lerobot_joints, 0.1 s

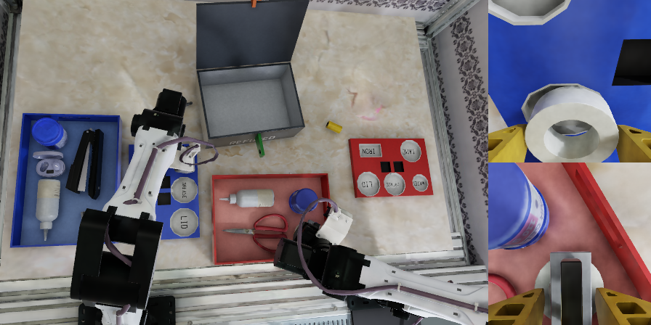R joints 69 90 51 -56 25 101, 149 -117 52, 37 -23 -90, -51 -86 0, 34. L joints -11 110 75 -59 -14 76, 329 269 38, -2 26 -97, -100 0 2, 57. Camera 153 202 860, 20 -19 -96, -5 -98 19
{"right_j1.pos": 68.8, "right_j2.pos": 89.8, "right_j3.pos": 50.9, "right_j4.pos": -55.7, "right_j5.pos": 24.7, "right_j6.pos": 100.5, "right_grip.pos": 37, "left_j1.pos": -10.7, "left_j2.pos": 110.5, "left_j3.pos": 75.2, "left_j4.pos": -59.1, "left_j5.pos": -13.5, "left_j6.pos": 76.5, "left_grip.pos": 62}

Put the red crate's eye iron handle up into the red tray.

{"right_j1.pos": 68.8, "right_j2.pos": 89.8, "right_j3.pos": 50.9, "right_j4.pos": -55.7, "right_j5.pos": 24.7, "right_j6.pos": 100.5, "right_grip.pos": 38, "left_j1.pos": -10.8, "left_j2.pos": 110.4, "left_j3.pos": 74.6, "left_j4.pos": -57.2, "left_j5.pos": -13.2, "left_j6.pos": 75.7, "left_grip.pos": 17}
